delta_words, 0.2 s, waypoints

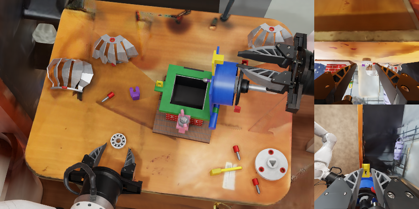R 154 678 363, -98 -3 21, 21 0 98, 23. L -87 895 274, 15 51 85, -98 0 17, 50. Camera 924, 0 92 39, 100 0 0

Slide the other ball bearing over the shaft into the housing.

R right 0 close 1 L left 2 down 3 away 4 tipaway 0 open 1
